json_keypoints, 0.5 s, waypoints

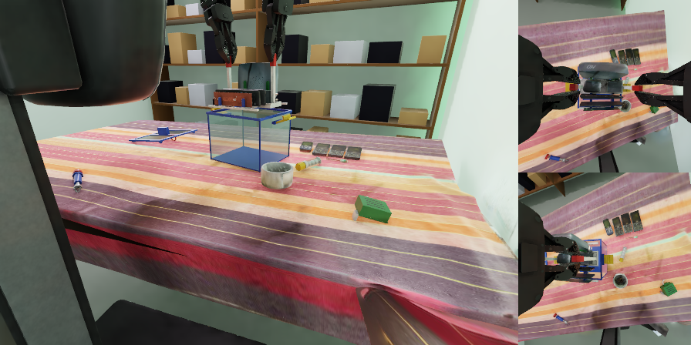R 494 -183 337, 3 10 -100, -95 30 0, 16. L 546 -19 333, -10 -29 -95, -95 30 1, 16. Camera -361 -415 321, 88 28 -38, 31 -95 0
{"right": {"points": [490.9, -194.9, 456.2, 511.5, -188.8, 336.8, 477.1, -178.1, 336.8]}, "left": {"points": [557.6, 15.4, 447.2, 528.8, -13.5, 332.9, 563.1, -24.4, 332.8]}}

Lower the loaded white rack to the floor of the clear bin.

{"right": {"points": [500.1, -198.0, 454.2, 514.0, -188.9, 334.9, 494.8, -183.2, 334.8]}, "left": {"points": [565.3, 13.0, 447.3, 544.4, -18.9, 333.1, 563.4, -24.9, 333.0]}}
